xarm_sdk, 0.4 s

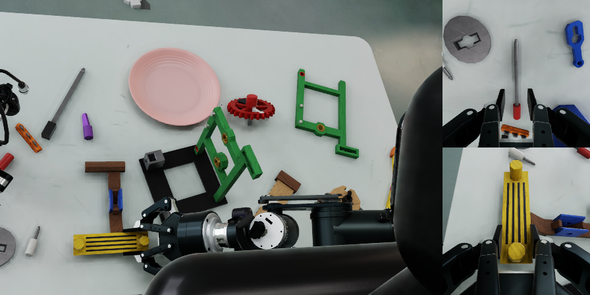R 234 98 32, 18 71 -68, 97 -2 23, 35. L 345 341 57, 6 -1 -100, 55 83 2, 34. Camera 3 203 857, 42 -30 -85, -15 -95 27
right.set_servo_cartesian([233.7, 98.4, 32.4, 161.2, -44.0, 101.9])
right.set_gripper_position(337)
left.set_servo_cartesian([345.4, 341.0, 56.5, 178.8, 3.1, 146.3])
left.set_gripper_position(330)

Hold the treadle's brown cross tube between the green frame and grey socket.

right.set_servo_cartesian([234.2, 98.2, 26.7, 161.0, -44.0, 102.0])
right.set_gripper_position(175)
left.set_servo_cartesian([345.2, 340.9, 56.4, 178.8, 3.0, 146.3])
left.set_gripper_position(337)
